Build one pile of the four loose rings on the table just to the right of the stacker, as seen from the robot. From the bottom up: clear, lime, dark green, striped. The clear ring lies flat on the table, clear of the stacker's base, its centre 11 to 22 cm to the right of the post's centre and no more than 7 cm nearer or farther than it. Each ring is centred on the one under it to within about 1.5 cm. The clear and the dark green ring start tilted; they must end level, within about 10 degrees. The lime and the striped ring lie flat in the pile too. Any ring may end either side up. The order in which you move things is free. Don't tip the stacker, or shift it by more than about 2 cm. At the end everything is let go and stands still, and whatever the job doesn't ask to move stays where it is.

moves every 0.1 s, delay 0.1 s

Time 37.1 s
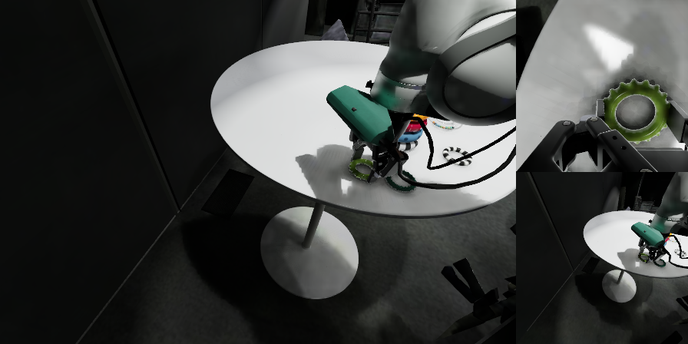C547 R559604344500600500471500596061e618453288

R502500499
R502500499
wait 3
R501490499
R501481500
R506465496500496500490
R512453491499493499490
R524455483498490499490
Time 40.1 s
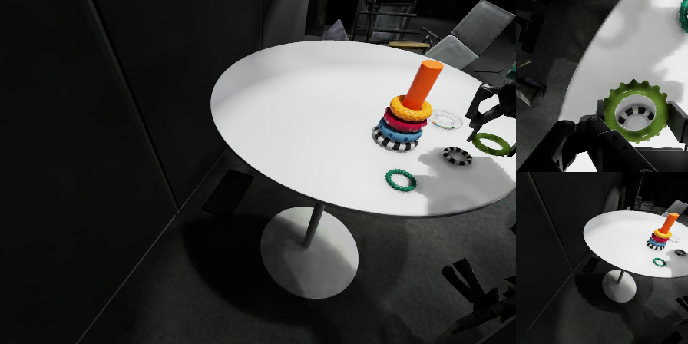C547 R612581339501600500425501566061e641434260

R521499531499486501490
R523500539499484501490
R518502534498488501490
R517507538497488501490
R515510542497486500490
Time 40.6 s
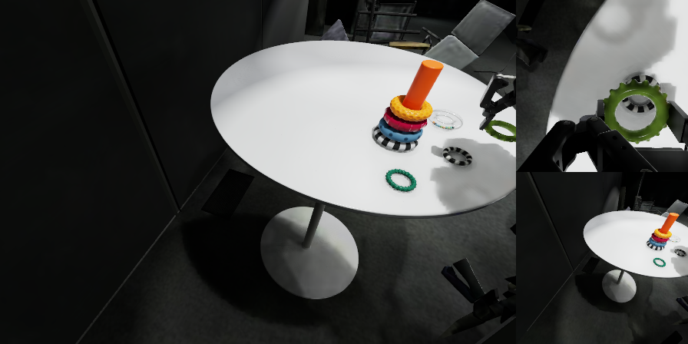C547 R622580348500600502416499554061e643434263

R515511549497484500490
R511510540497488500490
R510512543496488500490
R508514546496487500490
R507514552496486500490
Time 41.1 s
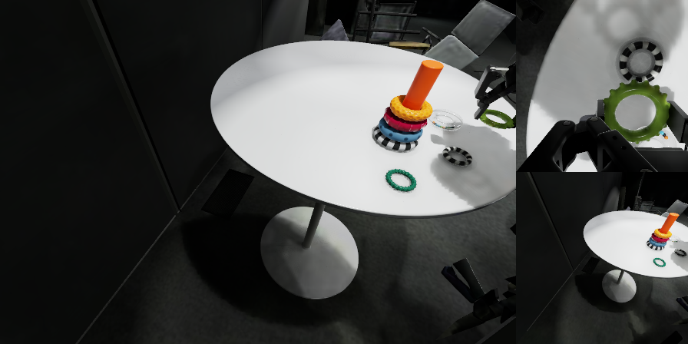C547 R627581361500600502409499542061e643438273

R506513543497489500490
R504517544497489500490
R502519546497489499490
R500520549496488499490
R500518541496490500490
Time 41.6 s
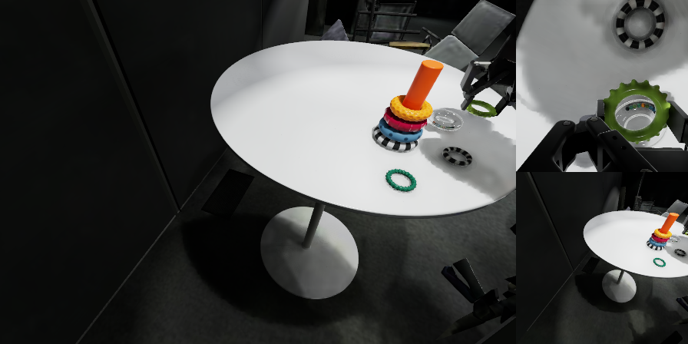C547 R628584375500600503405499531061e643443283

R499522537496492500490
R499523532497494500490
R499524529497495500490
R499522526497495500490
R499519521497496500490
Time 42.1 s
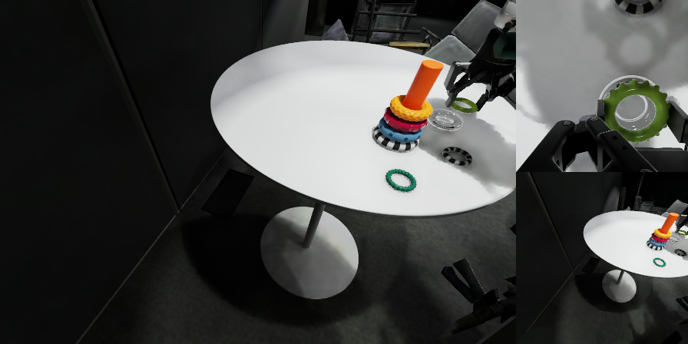C547 R627589384500600502403500526061e642448291

R500518516497496500490
R500517512497497501490
R501517509497497501490
R501517508497497501490
R501518508498497501490
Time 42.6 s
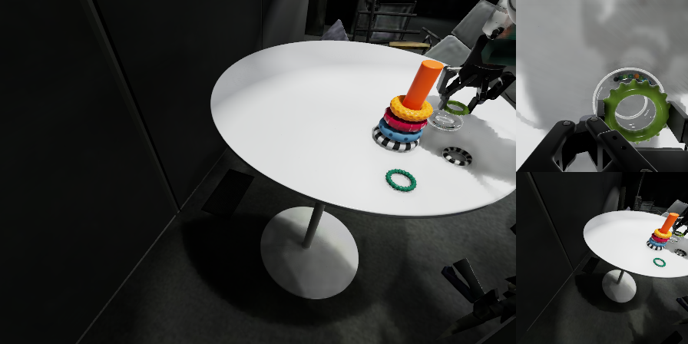C547 R627593387500600501403500525061e642452296

R500518508498498501490
R500515509
R500512509
R500510509
R500508509
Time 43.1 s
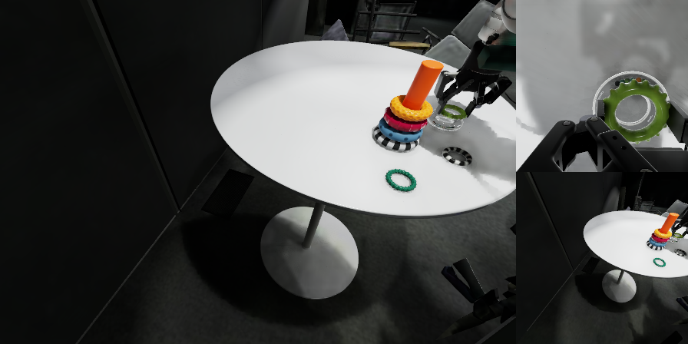C547 R627595386500600500403500525061e641453297

R500508509
R500508509
R500508508
R501509508
R501508507
R500507506
R500506505
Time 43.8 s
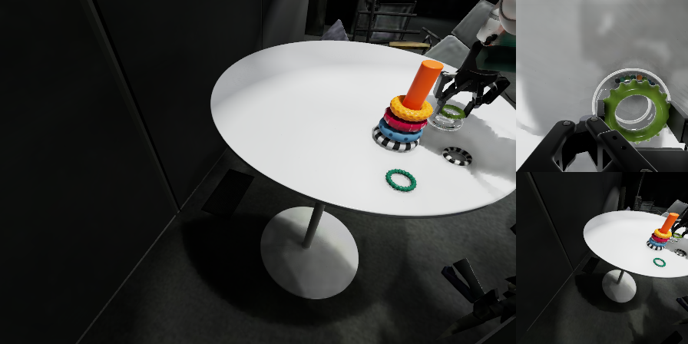C547 R627596388500600500403500525061e641454298

R500505505
R500505505
R500505505
R500505504
R500505504
R499505503
R499504503
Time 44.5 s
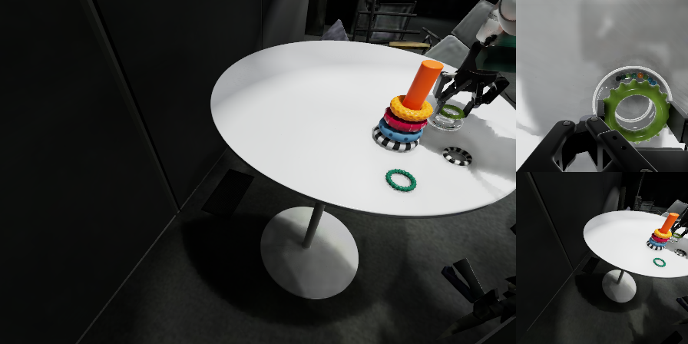C547 R627596388500600500403500524061e642455299

R498504502
R498503502
R498503502
R498503502
R498503502
R498503502
R498503502
R499502501
hold
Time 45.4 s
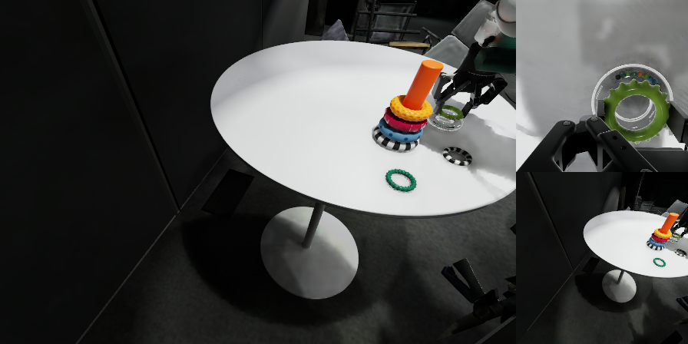C547 R627597389500600500403500523061e642455299

hold
R498499499
R498499499
R498499499
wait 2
R499499498499500500522
R500498498499500500522
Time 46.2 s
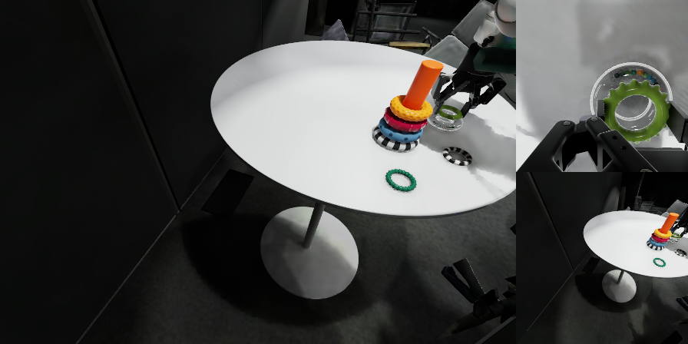C547 R627597389500600500403500523061e642456300

R500489499499500500522
R500480499500500500514
R502467491500500500505
R505456481
R506457466
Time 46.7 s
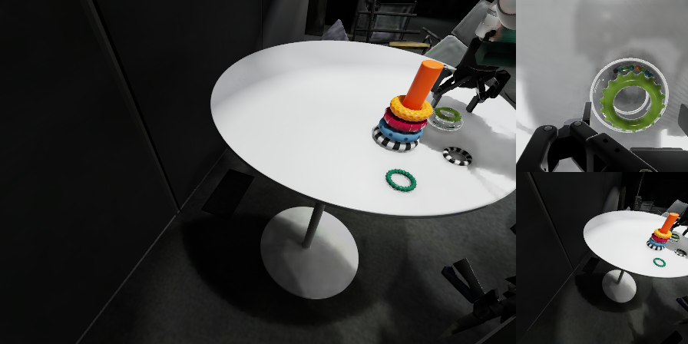C547 R627594390500600500403500523082e642454298

R506463452
R506471442
R502479437
R499483436
R496485438
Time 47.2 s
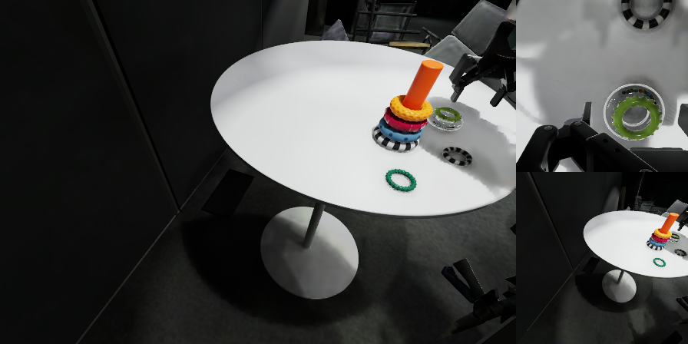C547 R628583375500600497402501522082e643444285

R490487440
R486488442503501501500
R482489444503502501500
R477491447503503500500
R473493449503503500500
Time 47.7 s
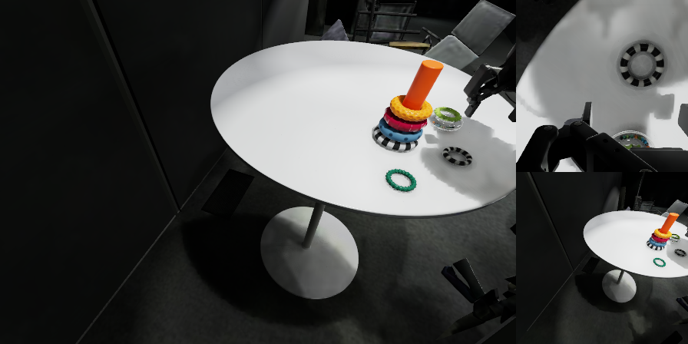C547 R623581357500600496402501520082e642438273

R471494452504503500500
R467496457504503501500
R465498461504503501500
R464499465503503501500
R461501470503503501500
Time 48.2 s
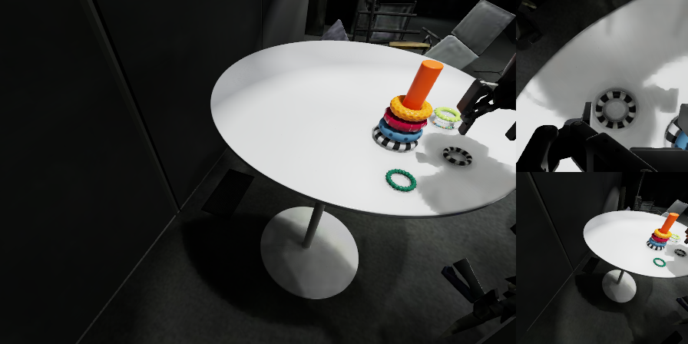C547 R612582344500600497402501520082e640435266

R459502475503503501500
R458503478503503501500
R456506483503503501500
R455510488503503500500
R457513492502503500500
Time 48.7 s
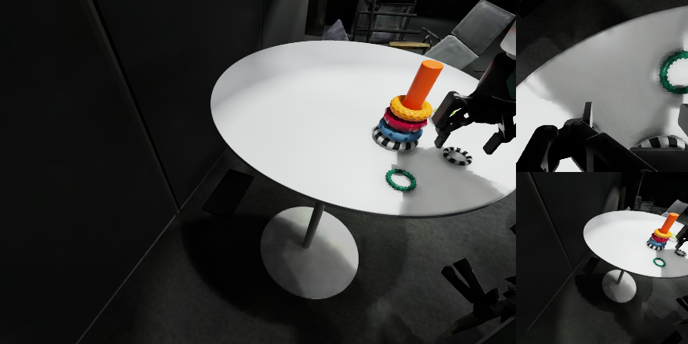C547 R594583336500600498402500521082e637436265

R469511498502502500500
R473512503
R477512506
R478512507502502500500
R478511506
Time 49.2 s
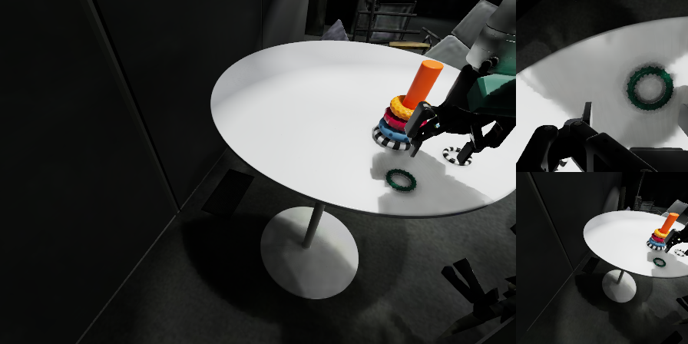C547 R584587335500600498402500521082e633438269

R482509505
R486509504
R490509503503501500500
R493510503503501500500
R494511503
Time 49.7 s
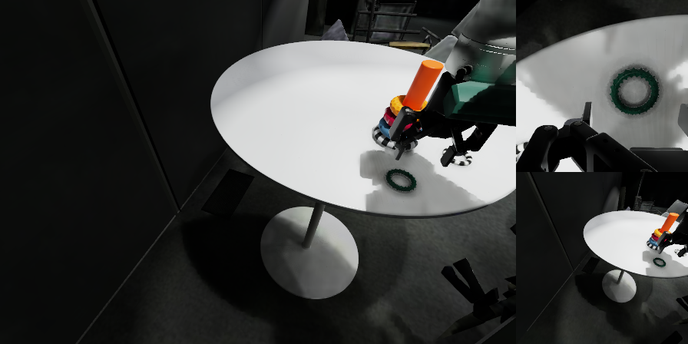C547 R579590336500600498402500521082e631440273

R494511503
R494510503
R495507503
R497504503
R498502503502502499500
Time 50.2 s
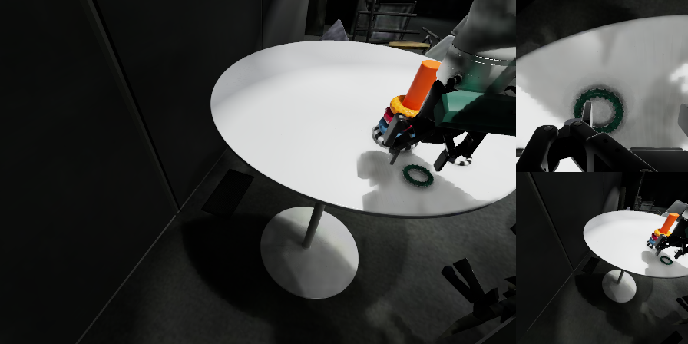C547 R578593336499600498402500521082e630441276

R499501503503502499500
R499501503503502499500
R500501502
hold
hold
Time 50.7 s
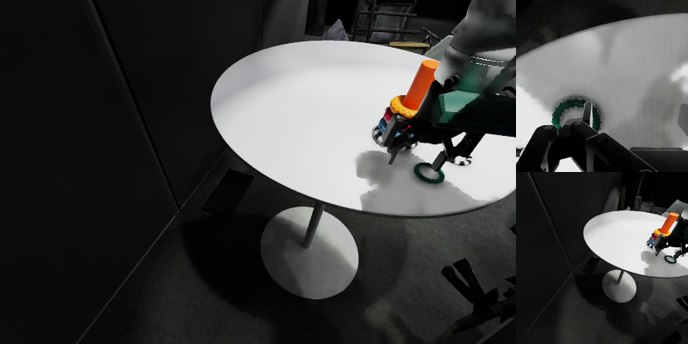C547 R578593336500600498402500522082e629441276

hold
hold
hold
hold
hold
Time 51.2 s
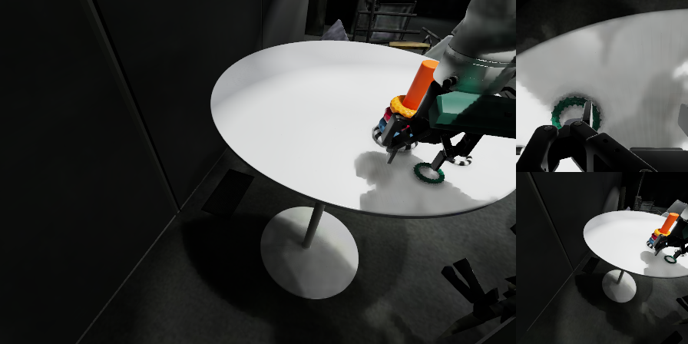C547 R577593337500600500403500523082e629442276

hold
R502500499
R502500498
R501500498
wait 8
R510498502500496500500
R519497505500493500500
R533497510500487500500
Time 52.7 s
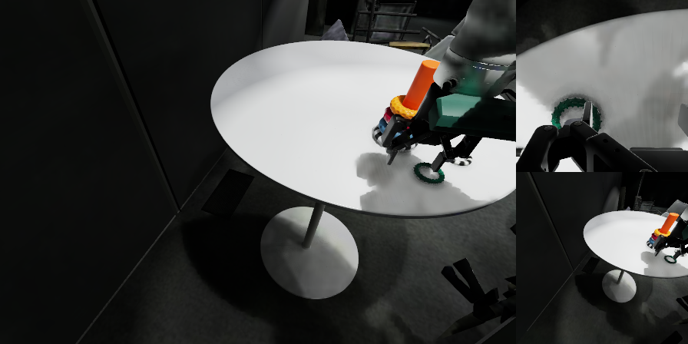C547 R578594336500600500402500521082e629441276

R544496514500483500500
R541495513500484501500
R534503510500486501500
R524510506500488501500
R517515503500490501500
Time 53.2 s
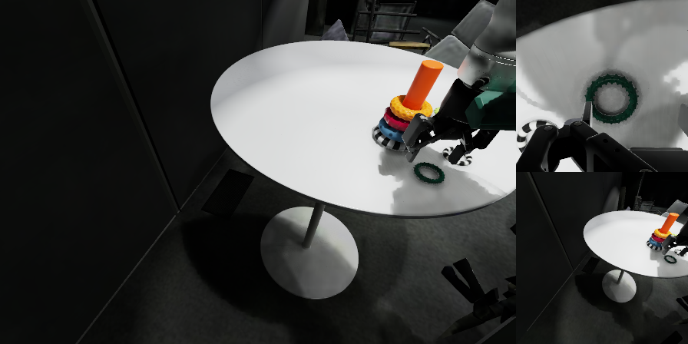C547 R591595341500600500400500505082e633441277

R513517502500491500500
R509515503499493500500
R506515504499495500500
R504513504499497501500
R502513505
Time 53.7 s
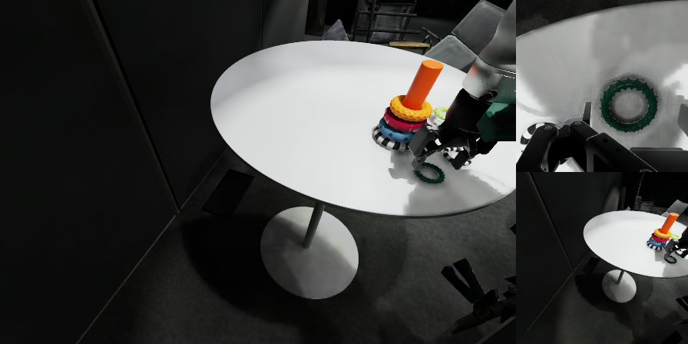C547 R594599340501600500400501499082e633443280

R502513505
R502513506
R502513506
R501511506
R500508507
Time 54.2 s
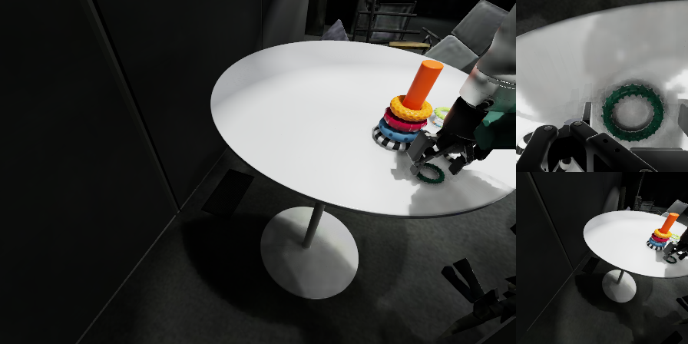C547 R595603340500600500400500498082e632444283

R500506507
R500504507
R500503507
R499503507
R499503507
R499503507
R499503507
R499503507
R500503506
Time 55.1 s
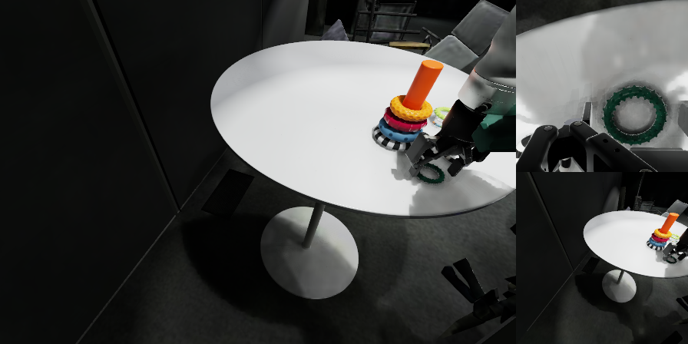C547 R595603340500600500400500498082e632445284

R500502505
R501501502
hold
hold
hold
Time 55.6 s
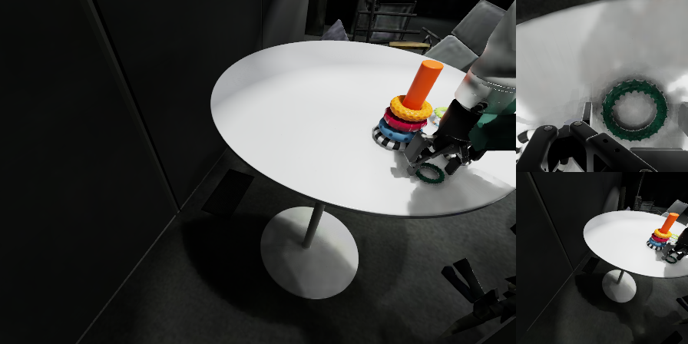C547 R595604341500600500400500497082e632446285

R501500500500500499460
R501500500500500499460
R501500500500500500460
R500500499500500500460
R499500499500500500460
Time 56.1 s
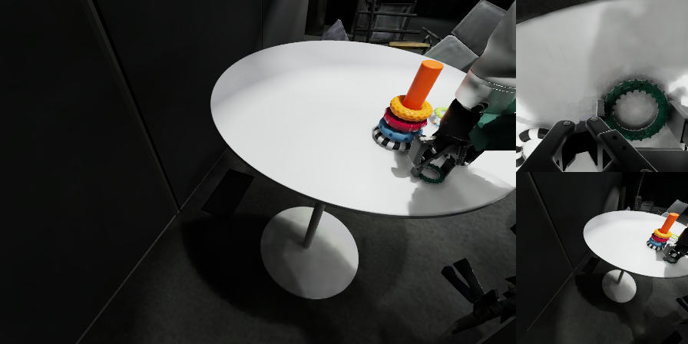C547 R595604342500600500400500497061e632446285

R499500499500500500460
R499500499500500500460
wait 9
R501489500
R501479500
R507461500500499500490
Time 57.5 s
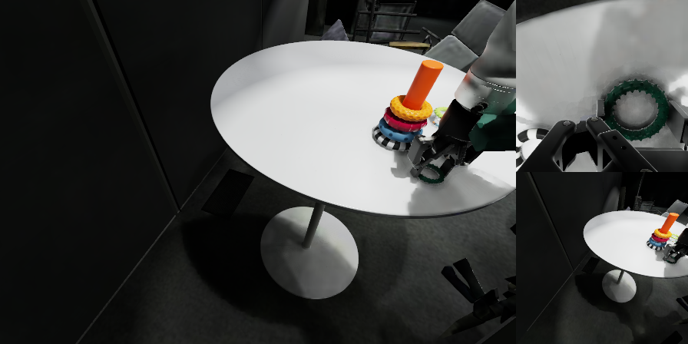C547 R595604342500600500400500497061e632445284

R514445498499497500490
R528446499499496500490
R540454499499496500490
R549466498499495500490
R540479495499497500490
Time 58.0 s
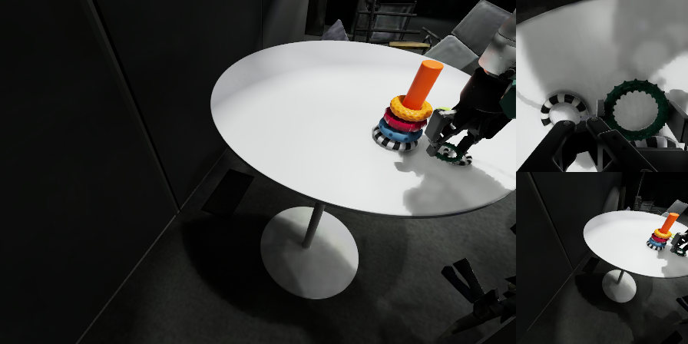C547 R603589346500600501400500492061e637439275

R538486500499496500490
R538489506498496500490
R541490512498495500490
R533491510498496500490
R530490518499496501490
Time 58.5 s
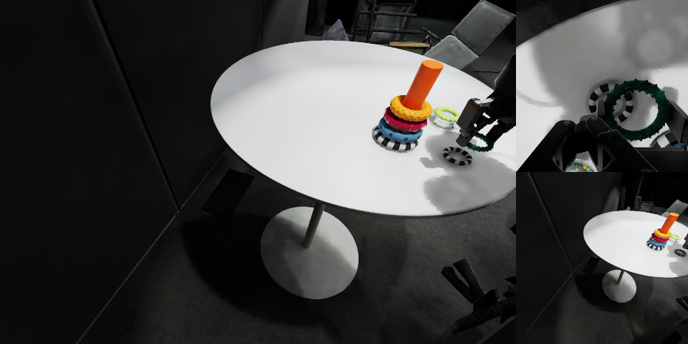C547 R617587350501600501401501486061e641437272

R526491524499495501490
R527491531498495501490
R521494526498496501490
R517498531497496501490
R513500536497495501490
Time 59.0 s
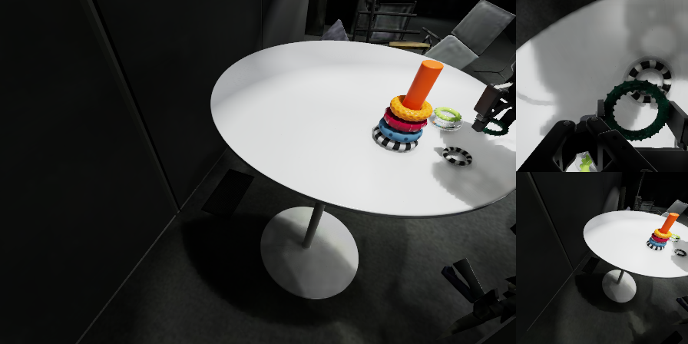C547 R627584359501600502402501480061e644438275

R512501543497495501490
R510502536498496501490
R506504538498496501490
R502505540497496501490
R499505545497496501490
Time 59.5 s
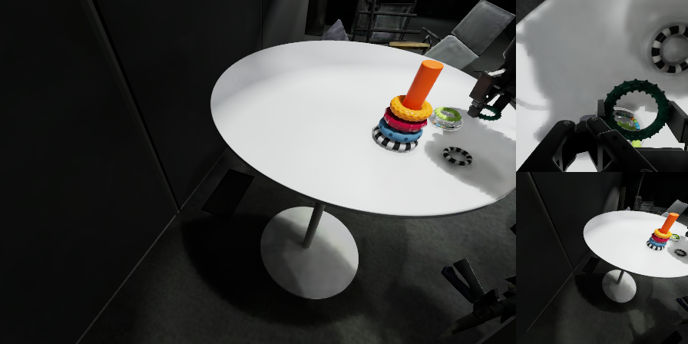C547 R630584371501600502403501476061e644442282

R499505538498496501490
R498510534498497501490
R497514528498498501490
R496516525497498500490
R496515522497498500490
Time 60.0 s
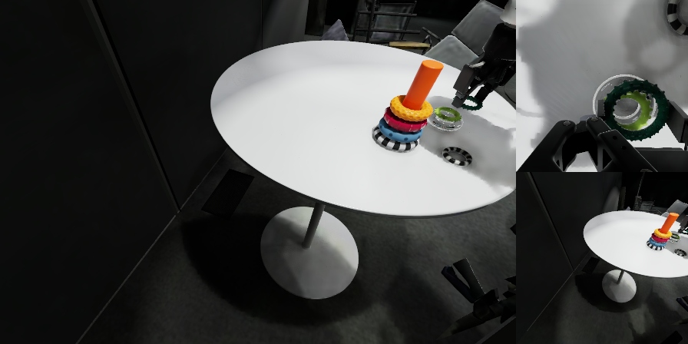C547 R629587385500600502404500472061e644448291

R496511517
R497510511
R498510506
R499510503
R500510502
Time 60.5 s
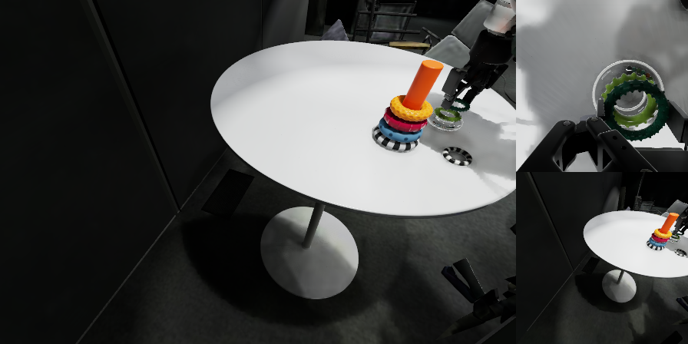C547 R628591389500600501404500472061e644452296

R500509502
R500509503
R500507503
R500505504
R500503504
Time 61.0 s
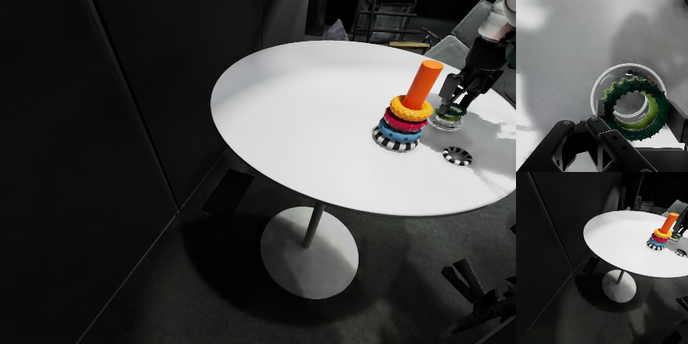C547 R627594388500600499404500471061e644454298

R501501504
R501500503
R501500503
R501500503
R501500503
R501500503
R501500503
R501500503
R501501502
hold
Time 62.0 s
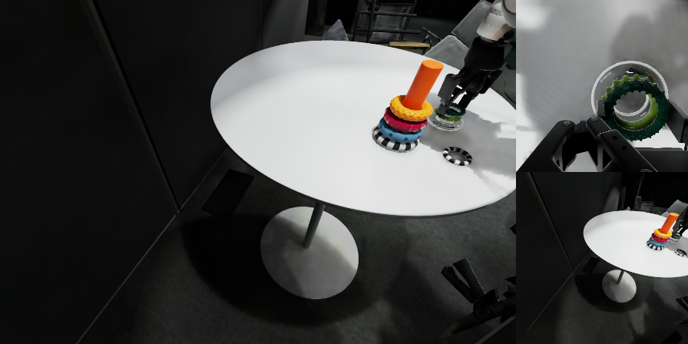C547 R627594389500600500404500471061e644454299

hold
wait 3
R500499500500500500523
R500498500500500500523
R500488500500500500523
R500478499500500500515
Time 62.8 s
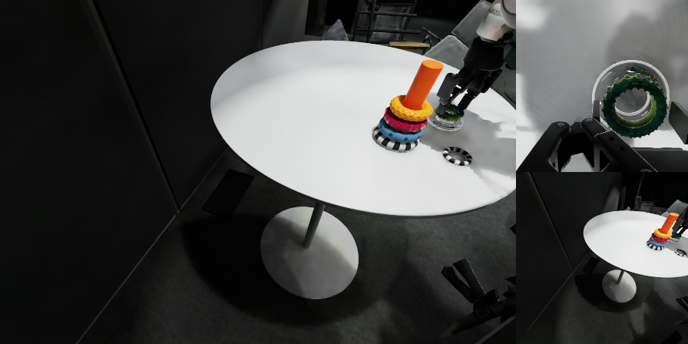C547 R627594390500600500404500471077e644454298

R503465489500498500506
R506455476499497500500
R506463459499495500500
R505475444498493500500
R503488434498492501500
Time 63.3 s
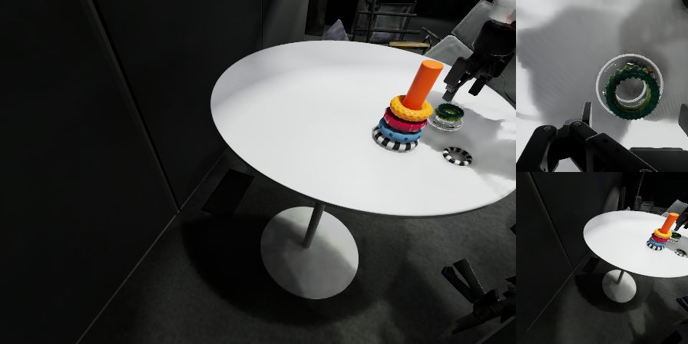C547 R628585387501600501406501466083e644449293

R501494444498494501500
R494498447500493502500
R489500448500492502500
R485501445501491502500
R488499454501493501500
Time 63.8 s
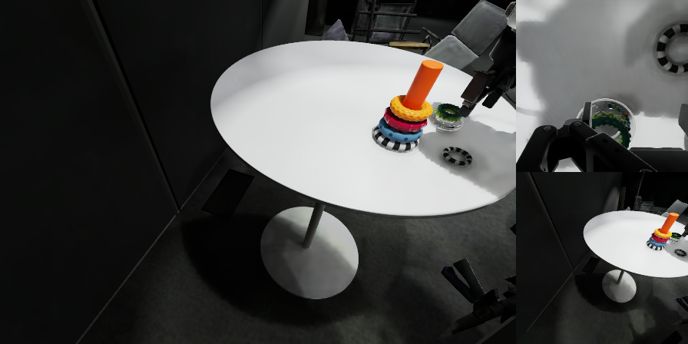C547 R626587370501600499410500456083e644443284

R487499459501494501500
R486499465501495501500
R486500468501496501500
R487500471501496501500
R490499476
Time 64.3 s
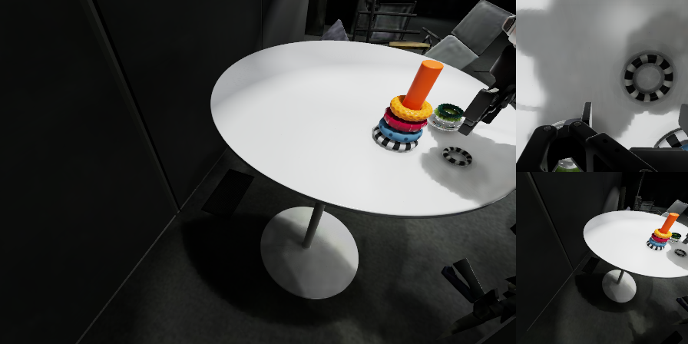C547 R621589361500600499413500450083e643441281

R493500481
R496501485
R497502488501499500500
R497503489
R497505490
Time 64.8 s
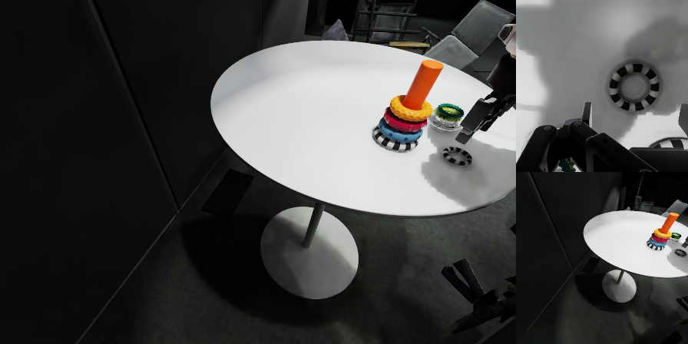C547 R619591357500600499415500447083e642441280

R497507491
R498506492
R499504493
R499502494
R499500495
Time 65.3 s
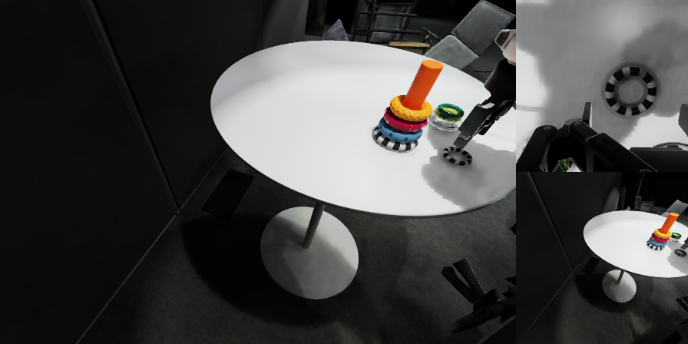C547 R618593356500600500416500446083e641442281

R499499495
R499499496
R500499496
R500499496
R500499496
R500499496
R500499496
R500499496
R500498497
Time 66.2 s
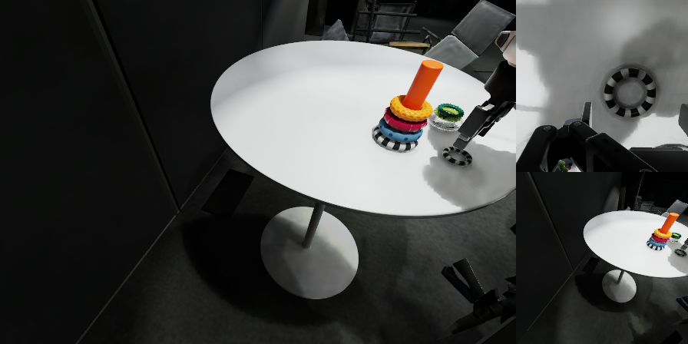C547 R618593355500600500415500447083e641442281

R499498498
R499497498
R499497499
R500497499
R500497499
R500497499
R500497499
R500496499
R500496499
R500497499
R500497499
